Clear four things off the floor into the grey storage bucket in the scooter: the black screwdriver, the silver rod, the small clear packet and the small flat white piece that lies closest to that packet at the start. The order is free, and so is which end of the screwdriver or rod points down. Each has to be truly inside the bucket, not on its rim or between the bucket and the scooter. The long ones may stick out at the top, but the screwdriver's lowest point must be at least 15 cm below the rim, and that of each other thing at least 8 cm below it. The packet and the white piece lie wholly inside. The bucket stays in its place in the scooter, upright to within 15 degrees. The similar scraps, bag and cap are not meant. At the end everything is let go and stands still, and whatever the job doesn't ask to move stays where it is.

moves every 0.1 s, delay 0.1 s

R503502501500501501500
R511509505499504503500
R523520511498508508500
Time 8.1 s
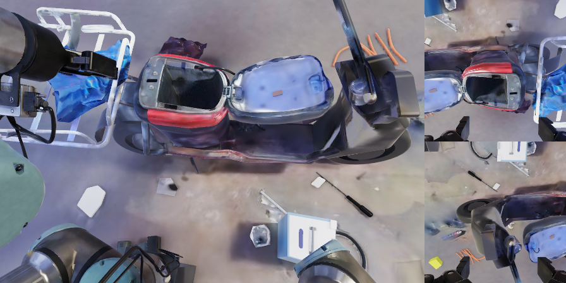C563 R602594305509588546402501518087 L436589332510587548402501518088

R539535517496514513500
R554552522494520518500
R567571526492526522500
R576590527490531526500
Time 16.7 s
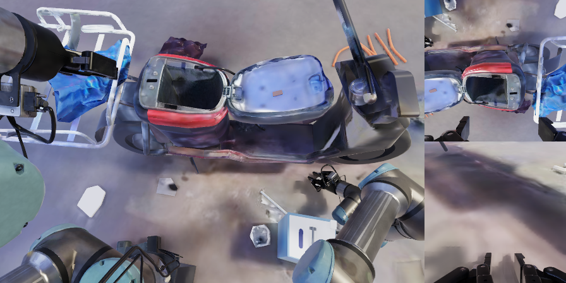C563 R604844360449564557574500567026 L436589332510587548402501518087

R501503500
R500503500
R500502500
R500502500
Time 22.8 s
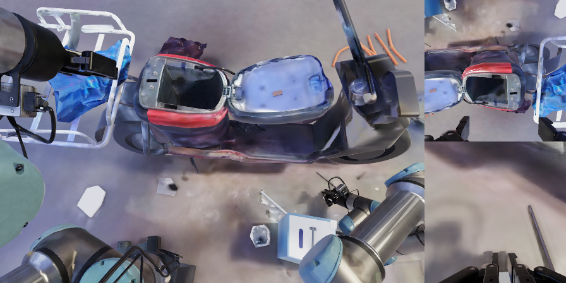C563 R618845337465581546579500561015 L436589332510587548402501518087

R511501477494503496500
R509500481495502497500
R509500480495502497500
R509500480495502496500
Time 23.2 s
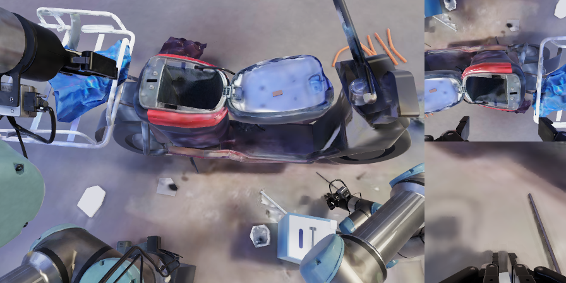C563 R620845332468585543580500560015 L436589332510587548402501518087

R509501479495502496500
R509501479495502496500
R509501480495502496500
R508500481495502497500
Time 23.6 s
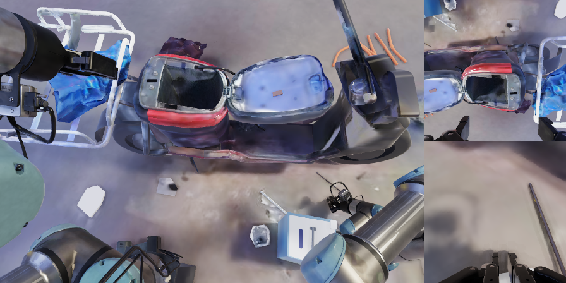C563 R622845327472587540581500558015 L436589332510587548402501518087

R508500482495502497500
R507500483496502497500
R505500487496502498500
R505500488497502498500
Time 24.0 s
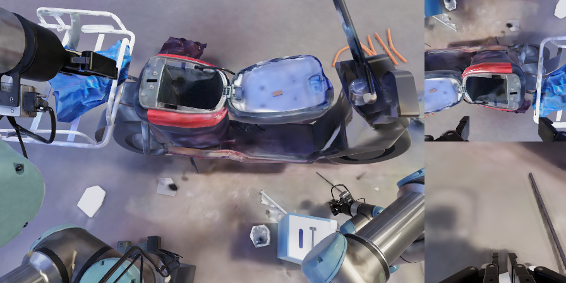C563 R624845323475589537582500557015 L436589332510587548402501518087

R504500489497501498500
R504500490497501498500
R504500491
R502496495
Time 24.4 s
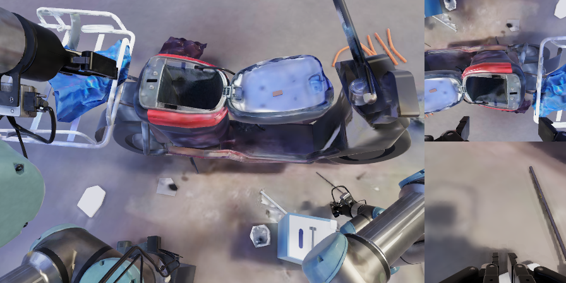C563 R625845320477591535583500556015 L436589332510587548402501518087

R501492498
R500487500
R500482501
R499485501
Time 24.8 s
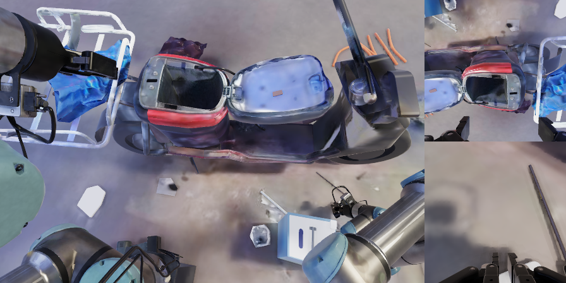C563 R626844320477591534583500556015 L436589332510587548402501518087

R499489500
R499493500
R500497500
hold
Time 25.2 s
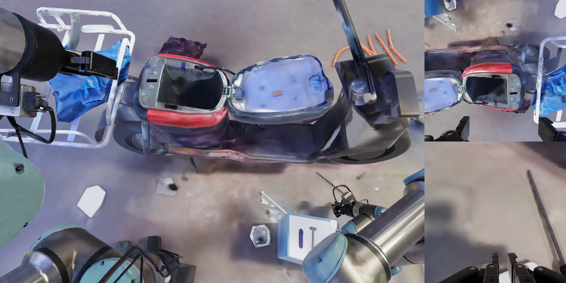C563 R625841320478591534583500556015 L436589332510587548402501518087

hold
hold
hold
R501499500500492502540
R503498501501484504540
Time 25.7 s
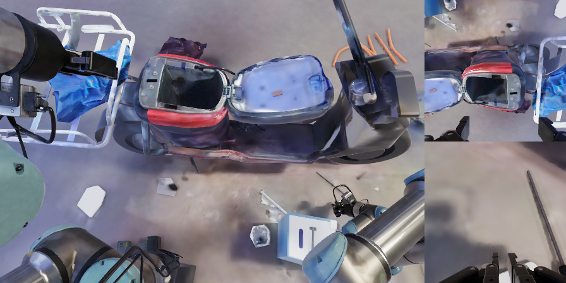C563 R625840320477591534583500556015 L436589332510587548402501518087

R505498501501477505540
R508498502502472506540
R508499502502470507539
R509499502502468507523
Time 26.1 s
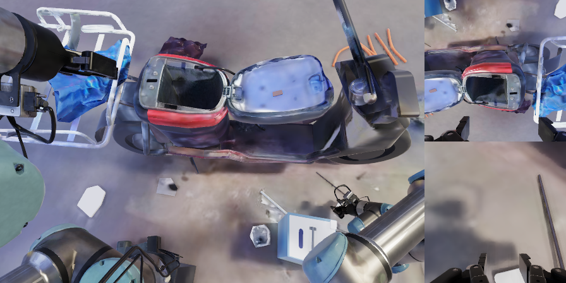C563 R626840320469590530572503569051 L436589332510587548402501518087

R509499502502468507514
R509499501502467507514
R509499502501467507500
R509499502501467507500
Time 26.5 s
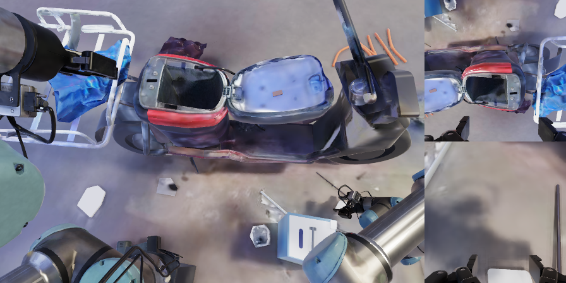C563 R628840320457588521552505586069 L436589332510587548402501518087

R509498502501467507500
R509498502502467507500
R509498502502467508500
R510498501502467508500
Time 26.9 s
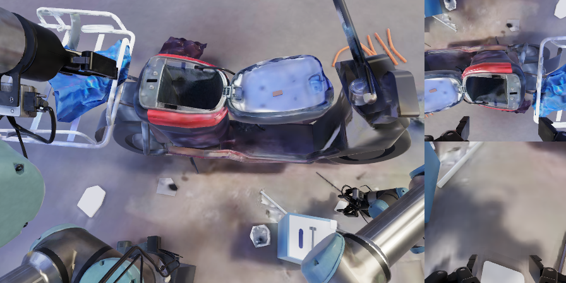C563 R630840321447585508526507596069 L436589332510587548402501518087

R509499501502467508500
R508501500501467508500
R505501500501475506500
R505501500501476505500
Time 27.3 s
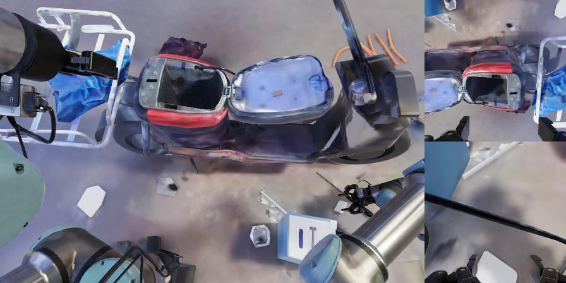C563 R632840321442581494499507600069 L436589332510587548402501518087

R504501500501477505500
R504502500501480504500
R504502500501480505500
R504502499501481505500
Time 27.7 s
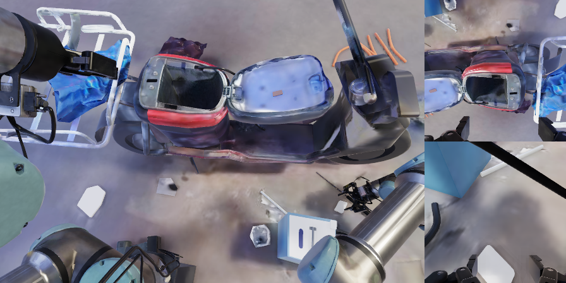C563 R634839321441579483480506598069 L436589332510587548402501518087

R504502499501481504500
R503502499500483504500
R503502499500484503500
R503502500500485503500
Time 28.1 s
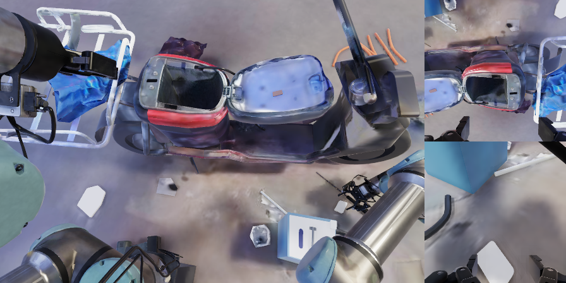C563 R635840321442577475465504593069 L436589332510587548402501518087

R503502500500486503500
R503502500501486504500
R502502499501487503500
R502503499501487503500
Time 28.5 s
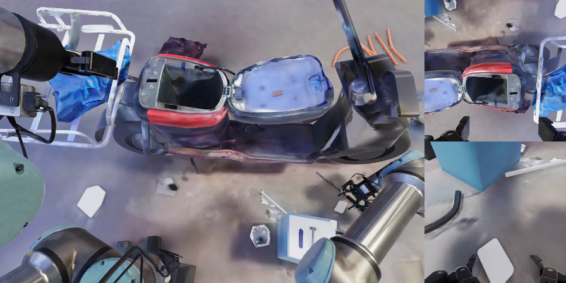C563 R636840322443576468454503589069 L436589332510587548402501518087

R502503499501487503500
R502503499500487503500
R502504500500487503500
R502504500500487503500
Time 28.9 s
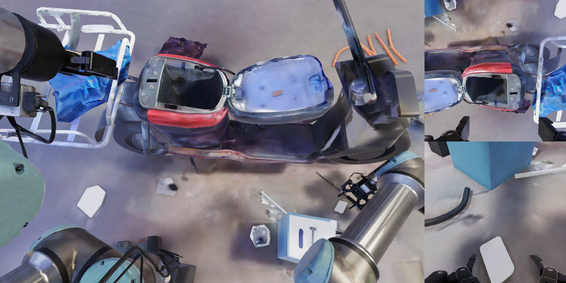C563 R637840322445575462445501583069 L436589332510587548402501518087

R502503499500490503500
R501503499500493502500
R500502499500496501500
R499502499
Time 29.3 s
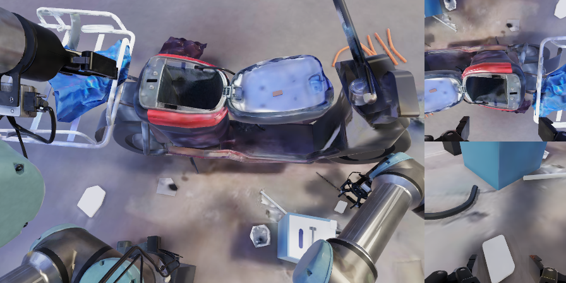C563 R637840322447573457438500578069 L436589332510587548402501518087

R499502499
R499502499
R499502499
hold
